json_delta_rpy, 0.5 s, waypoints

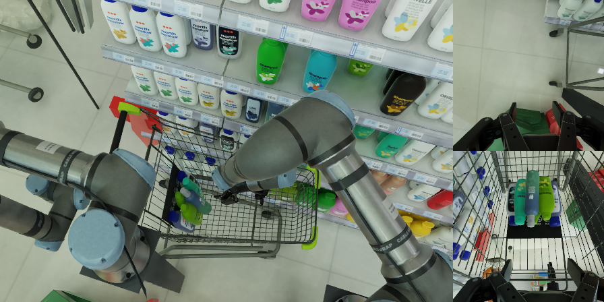R 344 162 -332, -13 74 -66, -99 -17 1, 88. L 140 684 -441, 3 1 -100, 16 -99 0, 62. Camera -52 2 1022, 37 11 -92, 29 -96 0

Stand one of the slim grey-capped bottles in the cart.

{"right": {"position": {"x": 0.6, "y": -0.9, "z": 4.5}, "rotation": {"roll": -0.4, "pitch": -0.2, "yaw": 0.2}}, "left": {"position": {"x": 0.1, "y": 0.0, "z": 0.1}}}
